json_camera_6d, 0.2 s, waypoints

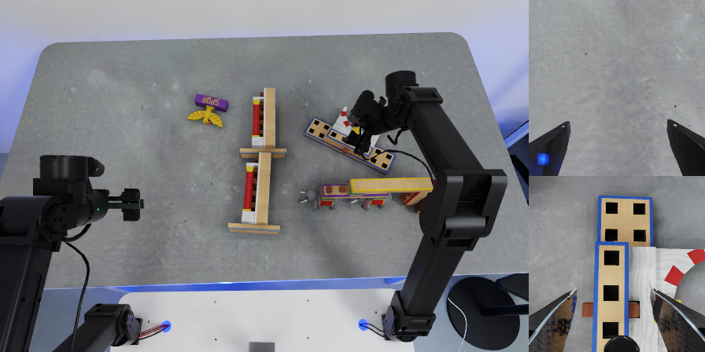R 226 -113 882, -44 12 89, 49 -80 35, 54. L -308 54 688, 0 -2 100, 100 1 0, 74. Camera 847, 0 -41 -91
{"right": {"position": [0.226, -0.113, 0.882], "rotation": [-0.756, -0.588, -0.287, 0.489, -0.799, 0.350], "gripper": 0.054}, "left": {"position": [-0.308, 0.054, 0.688], "rotation": [0.007, -1.000, -0.020, 1.000, 0.007, -0.004], "gripper": 0.074}}

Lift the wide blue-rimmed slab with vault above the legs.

{"right": {"position": [0.224, -0.111, 0.886], "rotation": [-0.760, -0.578, -0.297, 0.473, -0.805, 0.357], "gripper": 0.054}, "left": {"position": [-0.308, 0.054, 0.688], "rotation": [0.006, -1.000, -0.018, 1.000, 0.006, -0.003], "gripper": 0.075}}
